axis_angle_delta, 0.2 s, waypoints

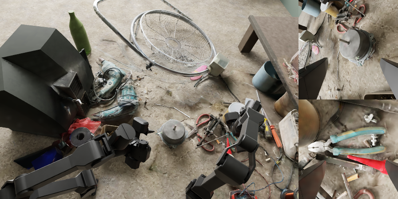R 267 -426 78, 7 -18 -98, -99 -16 -4, 78. L 164 -19 219, 45 -68 -58, -70 14 -70, 69. Camera -85 -18 898, 54 2 -84, 7 -100 3

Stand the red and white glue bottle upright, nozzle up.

right position: -1.9 0.5 -0.7; rotation: 0.12 0.12 -0.99 26.1; gripper: 7.7
left position: 0.0 0.0 0.0; rotation: -0.03 -0.95 -0.33 1.0; gripper: 7.0
